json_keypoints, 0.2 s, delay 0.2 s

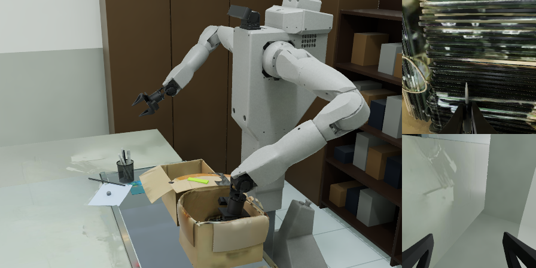R 505 -493 286, 87 -2 -49, 49 0 87, 71. L 405 503 88, 19 -1 -98, -98 1 -19, 9. Camera 988 1747 974, -33 -88 -34, -93 36 0
{"right": {"points": [400.3, -489.6, 344.7, 482.7, -492.5, 246.3, 527.2, -492.6, 325.8]}, "left": {"points": [382.5, 503.7, 205.5, 391.1, 503.0, 85.0, 419.3, 502.7, 90.4]}}

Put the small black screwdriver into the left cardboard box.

{"right": {"points": [400.3, -489.8, 344.7, 482.6, -492.8, 246.1, 527.4, -492.8, 326.1]}, "left": {"points": [382.2, 503.8, 204.7, 381.8, 504.2, 82.6, 426.6, 503.6, 90.9]}}
